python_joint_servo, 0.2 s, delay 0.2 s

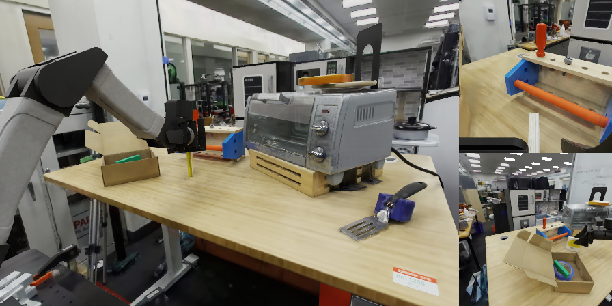R joints 1 125 82 31 -33 -7, 596 101 88, 80 56 -18, 58 -82 1, 70. Camera -23 -444 289, 82 51 -27, 51 -86 -6
arm.servo_j([0.022, 2.190, 1.437, 0.537, -0.579, -0.128])
arm.gripper.move(0.070)

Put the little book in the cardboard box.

arm.servo_j([0.020, 2.194, 1.434, 0.550, -0.582, -0.115])
arm.gripper.move(0.000)
